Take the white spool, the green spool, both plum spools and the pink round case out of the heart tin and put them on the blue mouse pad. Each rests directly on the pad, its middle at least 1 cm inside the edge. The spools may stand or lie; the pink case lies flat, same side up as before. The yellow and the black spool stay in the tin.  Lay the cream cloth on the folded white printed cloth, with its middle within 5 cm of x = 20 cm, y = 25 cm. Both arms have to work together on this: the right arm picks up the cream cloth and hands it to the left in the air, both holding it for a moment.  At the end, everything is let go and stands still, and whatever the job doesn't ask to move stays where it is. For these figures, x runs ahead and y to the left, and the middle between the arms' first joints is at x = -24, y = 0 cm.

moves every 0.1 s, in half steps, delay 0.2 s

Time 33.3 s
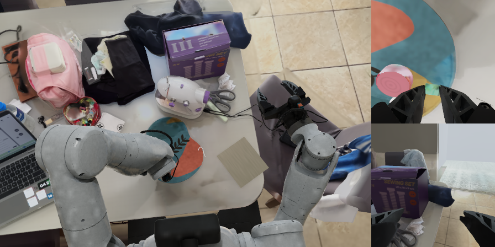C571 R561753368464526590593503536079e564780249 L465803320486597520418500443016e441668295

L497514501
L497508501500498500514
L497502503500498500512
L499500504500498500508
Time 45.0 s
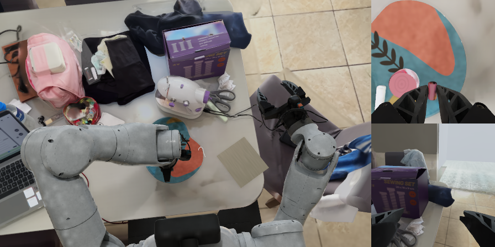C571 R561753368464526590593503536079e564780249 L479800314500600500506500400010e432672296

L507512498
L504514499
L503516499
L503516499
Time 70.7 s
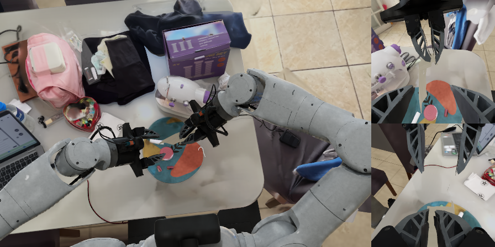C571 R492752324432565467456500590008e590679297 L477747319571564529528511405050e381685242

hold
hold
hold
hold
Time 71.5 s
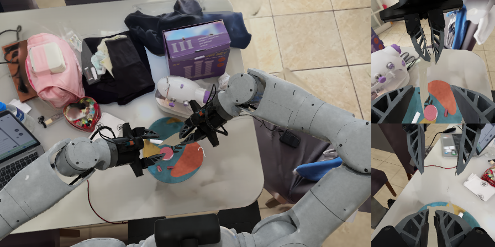C571 R492751324431565467456500590008e591680297 L477747319571564529528511405050e381685242

hold
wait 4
L507508517496504499500
L512516532491508497500
L515526541485508499500
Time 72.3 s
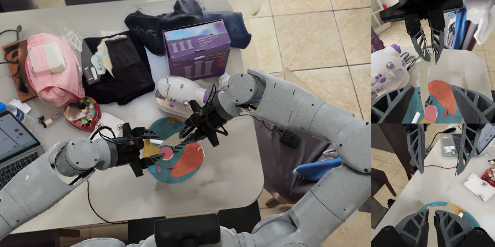C571 R492751324431565467456500590008e591680297 L478748320572563527527510404050e383683245

L518528540485508499500
L514520528492506499500
L515518518
L519516511
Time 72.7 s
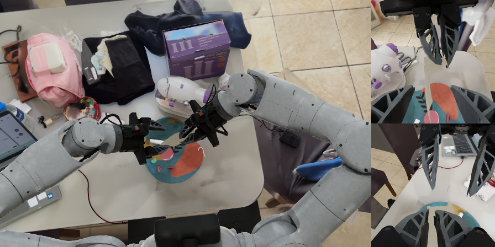C571 R492751324431565467456500590008e591680297 L481753327574564518522502402050e388677258

L518516510
L514514509
L513510507
L513508505
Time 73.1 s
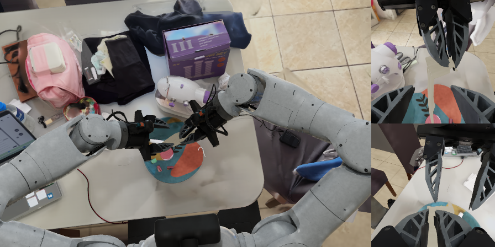C571 R492751324431565467456500590008e591680297 L484755329574565517522501402050e390676263

L513508505
L511510504
L509508503
L508504503500500500460
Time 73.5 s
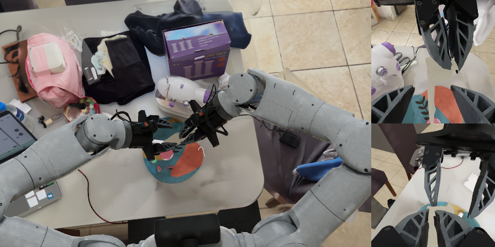C571 R492751324431565467456500590008e591680297 L487758329574565517522501402050e391676266

L503500503500500500460
L501498503500500500463
L501498503500500500482
L501498503500500500492
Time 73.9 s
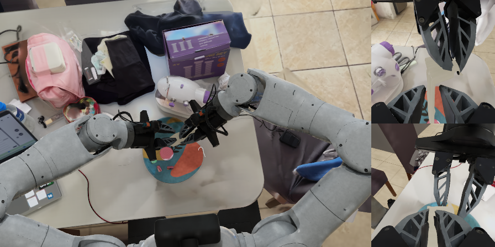C571 R492751324431565467456500590008e591680297 L487758329574565517522501402009e392676267

L502498501500500500492
L502500501500500500492
hold
hold
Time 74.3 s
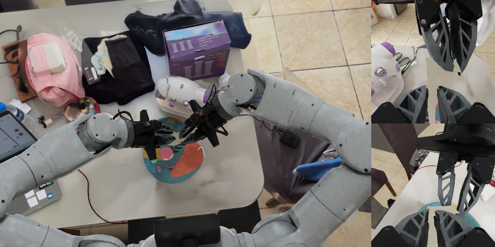C571 R492751324431565467456500590008e591680297 L487758330574565517522501402009e392676267

hold
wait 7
R500500500499502502523
R500500500499502502523
R501500498500500500517
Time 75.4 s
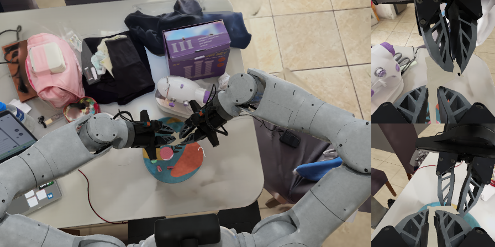C571 R492751324431564467457500590020e591680297 L487758330574565517522501402009e392676267

hold
hold
hold
hold
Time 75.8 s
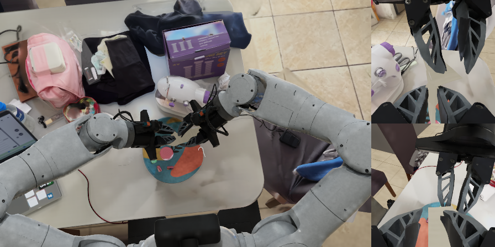C571 R492751324431564467457500590029e591680297 L487758330574565517522501402009e392676267

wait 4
R525496509500502500500 L486502497499492502492
R547494516500504500500 L472506495498486506492
R563492526500506500500 L463506489497482508492
R569490528500506500500 L462506489497478509492
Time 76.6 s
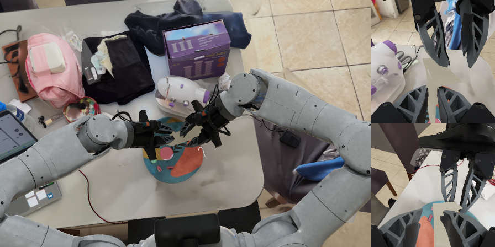C571 R496751324431565467457500590029e594681295 L485758329572566521527501404009e391676264

R570490531501508503500 L462506487495478509492
R543492521501506503500 L478502490497488503492
R544494520500506500500 L475502493499486504492
R558492522 L465506492495480507492
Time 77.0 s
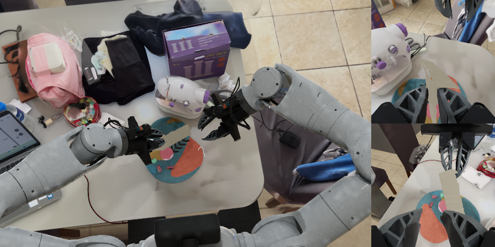C571 R508750329430564470461500592030e600683290 L478759328565570528539500408009e387677257

R569490528502508501500 L462508487495478509492
R557492524502508501500 L457512489495472509492
R548492521 L451516489493468508492
R527496514 L450520491493466508492
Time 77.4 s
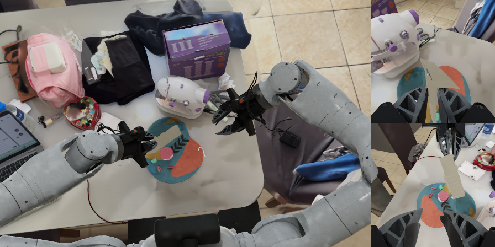C571 R520748333429565472464501593030e603684286 L470761327555575536555501416009e385679250

R510498508 L451522496494466506492
L456524497492466506492e488524481
L460524499492464506492
L453524502492468504492
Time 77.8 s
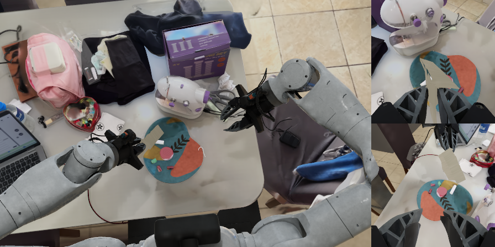C571 R523748334429565472464500593030e604685285 L459766326540580545574500433009e382682244

L440524502492470506492
L456516504494480504492
L457512508495484502492
L439514511493480502492
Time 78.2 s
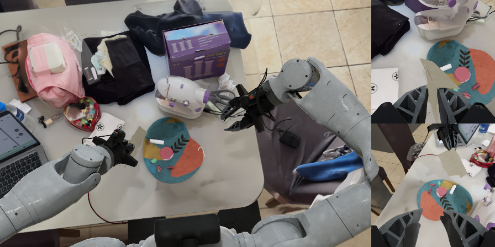C571 R523747334429565473464500593030e604685285 L449770327527584547586500449009e381685242

L439512511495480502492
L448518520485484505492
L452526528477486507492
L460530541471490509492
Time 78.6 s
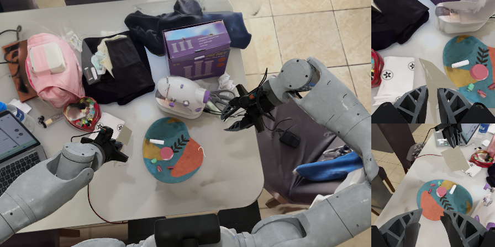C571 R523747335429565473464500593030e604685285 L437774330518589542593499462009e383682246

L473534541465494509492
L477538547464500506492
L477540547464502500492
L475544548463500496492
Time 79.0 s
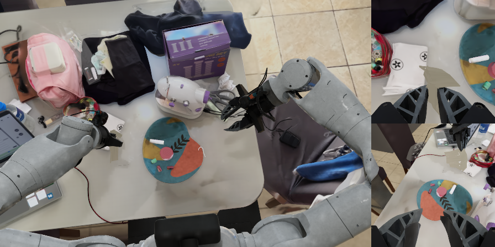C571 R523747335429565473464500593030e604685285 L432780337513596523594496465009e390677262

L473546552465502492492e562524607
L475546546468502489492e559536597
Re496488499 L470542538472502488492
Re496488499 L477532524482500492492
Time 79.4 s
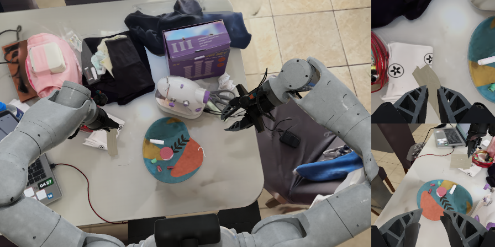C571 R523747335429565473464500593030e604685285 L428788346520598497592480466009e401680282

L484524522486500491492e540530548
L490520518487502489492e549526547
L478522515489500494492
L479520512491500495492
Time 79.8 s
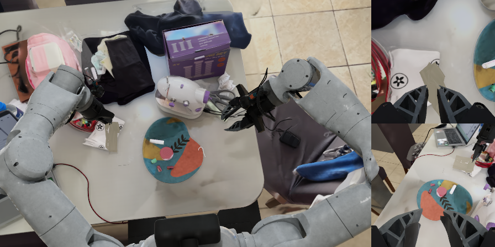C571 R523747334429565473464500593030e604684285 L426792351528595485589468467009e408688293

L486514510493502495492
L492510506e529514521
L492510506497500497492e531514519
L486510504494500498492
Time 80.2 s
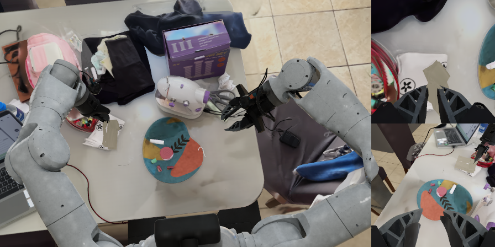C571 R523748335429565473464500593030e604684285 L424795353533592481587463468009e414695299

L483512505494500498492
L490512505492500497492
L492508504
L494506500
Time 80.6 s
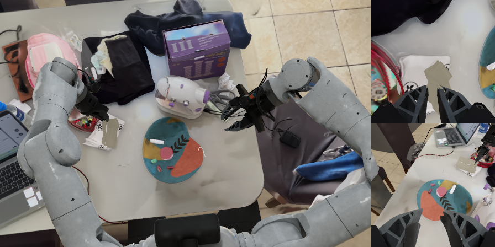C571 R523747335429565473464500593030e604684285 L423797354535591477586459470009e418699302

Re496490499 L496500499
Re496490499
hold
L499500497
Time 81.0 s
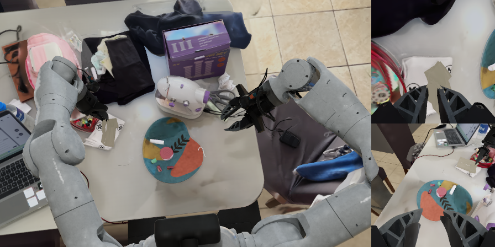C571 R523747335429565473464500593030e603683285 L422797355535591477586459470009e419702302

L499500497
hold
hold
hold
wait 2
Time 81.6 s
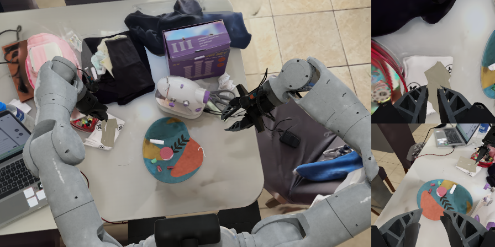C571 R523748335429565473464500593030e603683285 L422797354535591476586459470009e419702302

L500500500501500498514
L500500500501500498513
L500500500502500501510
hold
hold
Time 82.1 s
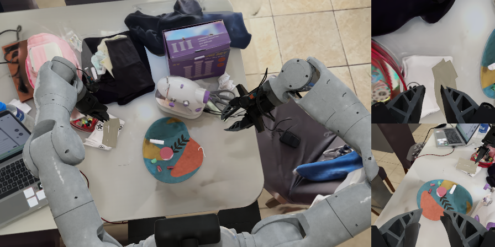C571 R523747335429565473464500593030e603683285 L422797354534591476587460470020e418701302

hold
L489498488503500497500
L480498472508498496500
L469486468513494500500
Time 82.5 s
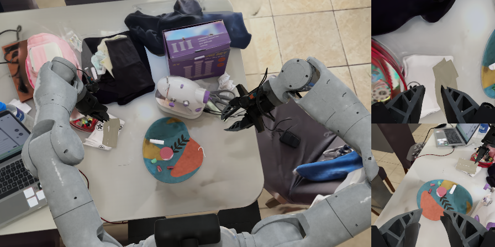C571 R523747335429565473464500593030e603683285 L420797353535591478586459470020e415697299

L472470471515494501500
L473448480520494505500e468414446
L474438484522494510500e475408438
L479420486525494513500
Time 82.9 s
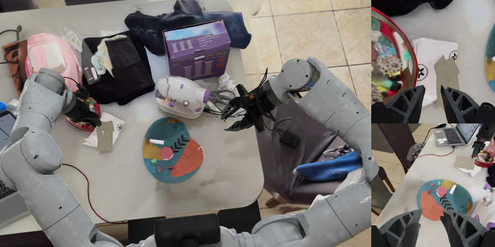C571 R523747335429565473464500593030e603683285 L415793348535593489588464469020e408686291

L491408490525494513500
L500422494520496509500
L499444496514498507500
L498476493507498505500
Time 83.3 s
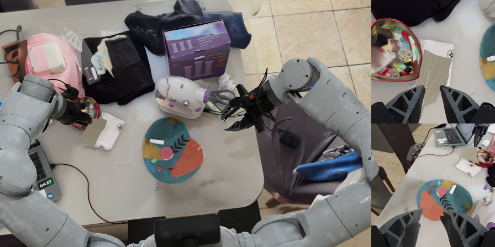C571 R523747335429565473464500593030e603683285 L412776347527596507592477468020e404671279

L499492497
L499502497
hold
hold
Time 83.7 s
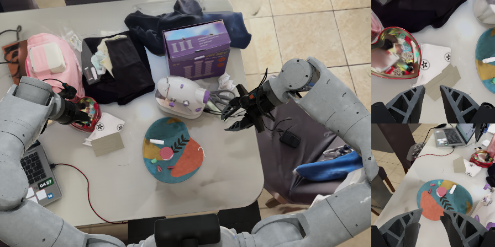C571 R523747335429565473464500593030e603683285 L412773347525596509592479468020e404667274

hold
hold
hold
hold
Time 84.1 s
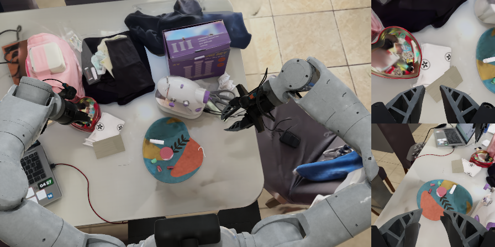C571 R523747335429565473464500593030e603683285 L412774347525596509592479468020e404667274

hold
L501506492499508502516
L503512486499516504516
L509518475495526507510
L511522470497534509500
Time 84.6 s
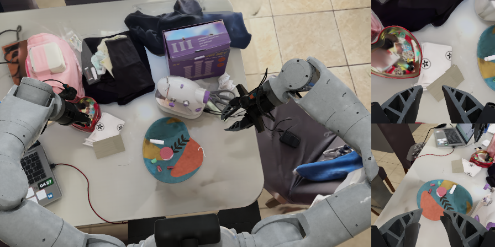C571 R523747335429565473464500593030e603683285 L412774345524597508591481463034e404667275

L514526467497536509500
L512526466497536509500
L512526466497536509500
L512526466499536510500
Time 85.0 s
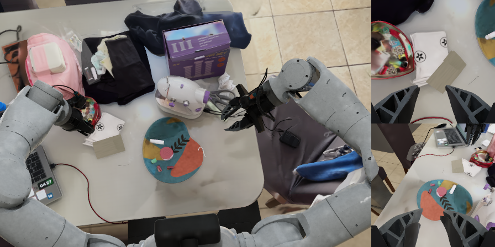C571 R523747335429565473464500593030e603683285 L414780339517599501578488439036e406666276

L512526466499536510500
L509526467500536511500
L509524467501536509500
L512524466501536509500
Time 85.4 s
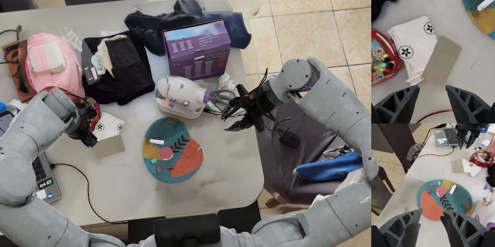C571 R523747335429565473464500593030e603683285 L416785333509600498560493420036e409665277

L510524472503536510500
L509524474503538510500
L506530477502528507500
L506532483501518504500e492512506
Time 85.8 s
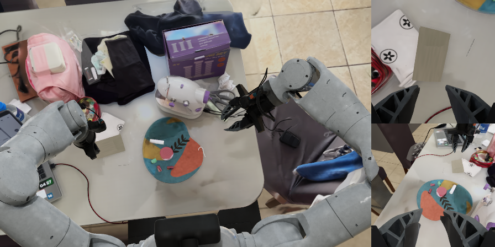C571 R523747335429565473464500593030e603683285 L417789328503600499540498408036e410664277

L503530484501512504500e489516507
L506522489501508503500
L505518493
L503518497
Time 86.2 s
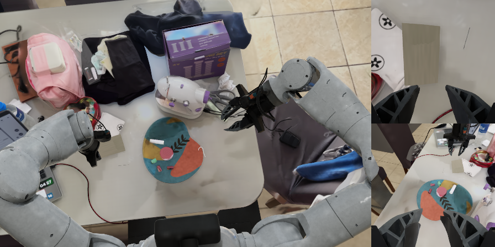C571 R523747335429565473464500593030e603683285 L417795325499600500531501405036e409665278

L503516497
L503516499
L503516499
L503516499
